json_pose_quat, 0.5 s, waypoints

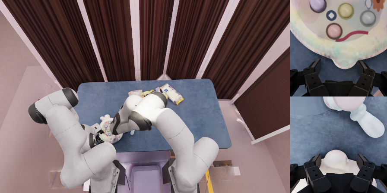R 351 163 28, -7 14 -99, -96 -28 3, 69. L 269 364 26, 11 -12 -99, -76 -65 -1, 69. Camera -108 3 1327, 51 -2 -86, -3 -100 1
{"right": {"position": [0.351, 0.163, 0.028], "rotation": [0.036, -0.797, 0.598, 0.071], "gripper": 0.069}, "left": {"position": [0.269, 0.364, 0.026], "rotation": [0.031, 0.906, -0.416, 0.075], "gripper": 0.069}}

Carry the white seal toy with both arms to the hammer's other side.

{"right": {"position": [0.365, 0.163, 0.016], "rotation": [0.049, -0.792, 0.605, 0.069]}, "left": {"position": [0.264, 0.358, 0.020], "rotation": [0.035, 0.909, -0.408, 0.076]}}
